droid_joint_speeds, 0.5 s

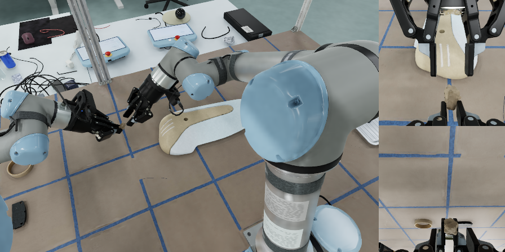R joints 92 -72 104 -125 -45 92, 563 -30 190, -1 70 -71, -100 -1 0, 39. L joints -94 -112 -106 -48 45 84, 562 17 159, 0 -71 -70, -100 -1 1, 16. Camera -3 1 828, 56 -26 -79, -41 -91 0

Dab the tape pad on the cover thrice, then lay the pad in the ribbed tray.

[0.01, 0.01, 0.00, -0.02, 0.00, 0.01, 0.56, 0.00, 0.00, 0.00, 0.00, 0.00, 0.00, 1.00]
